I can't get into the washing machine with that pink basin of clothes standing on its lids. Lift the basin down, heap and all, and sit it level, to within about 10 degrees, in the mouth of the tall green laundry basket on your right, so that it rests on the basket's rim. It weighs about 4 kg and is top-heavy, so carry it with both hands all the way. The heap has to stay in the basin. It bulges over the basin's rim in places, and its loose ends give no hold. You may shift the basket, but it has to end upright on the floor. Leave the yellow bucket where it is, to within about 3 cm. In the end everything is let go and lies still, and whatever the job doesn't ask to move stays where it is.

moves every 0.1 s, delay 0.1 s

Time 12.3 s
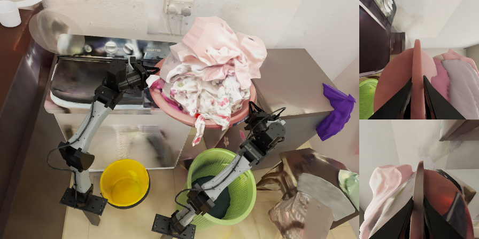C553 R607661397486495599496600505015 L513666430582499557499400499017

R557510452502506494490 L561474471512505490490
R561518454501507496490 L567483477512506490490
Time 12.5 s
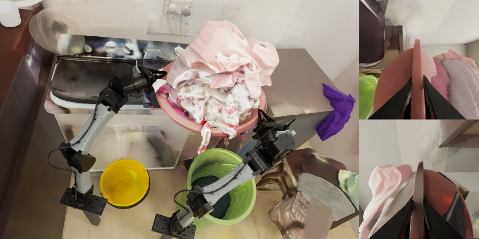C553 R613659386491495599497600505015 L521664423585498553499400499017

R563524454501508497490 L572488481511507489490
R564531455501510497490 L578498487512509488490
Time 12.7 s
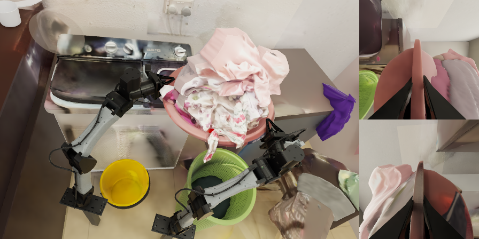C553 R619660376494496600496600504015 L528664417586500550500400500017

R567538454501512498490 L584507493512511488490
R564546459502512498490 L583516499512512487490
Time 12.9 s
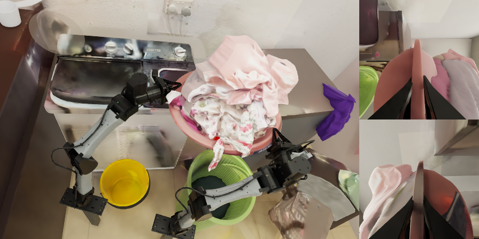C553 R624662367499497600496600503015 L535666412589501546501400500017

R561552464502512498490 L581522502512511486490
R554554469502511498490 L572526503512510486490
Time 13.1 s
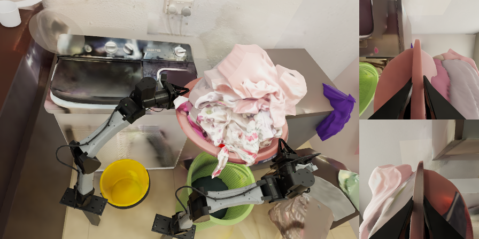C553 R630667359504497600495600504015 L544670409591502541502400501017

R548553472502510497490 L565527502511509485490
R541552473502509497490 L558527501511509484490
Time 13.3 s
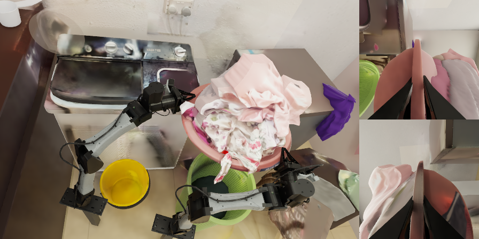C553 R635673354509497600494600504015 L551676407593503537503400501017

R537551472502509497490 L554527500511508484490
R533551472502509497490 L550528499511508483490
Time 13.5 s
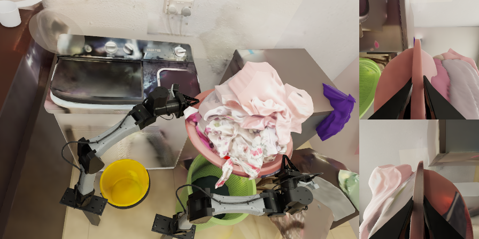C553 R639680350512497599494600504015 L556681406594503534503400500017

R530552472501509497490 L547529498510508483490
R527553472501509498490 L545531497510508483490
